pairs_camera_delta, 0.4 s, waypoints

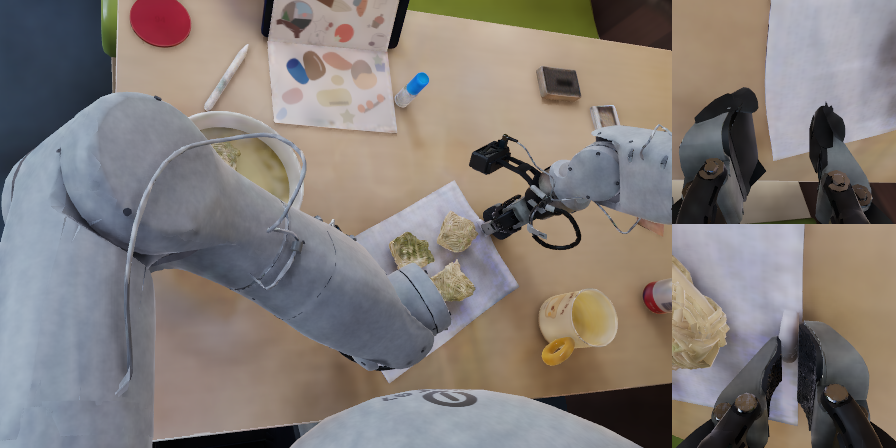R 265 6 1003, -49 35 80, 70 -38 60, 8. L 37 122 830, -8 10 99, 85 -50 12, 28. Camera 836, 34 -26 -90

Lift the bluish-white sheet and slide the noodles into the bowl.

R: position x=-1 y=-1 z=+0 rotation rx=+0.1 ry=-0.1 rz=-0.1 grip=-8 | L: position x=-10 y=+20 z=+49 rotation rx=+0.0 ry=-0.1 rz=-0.2 grip=-1
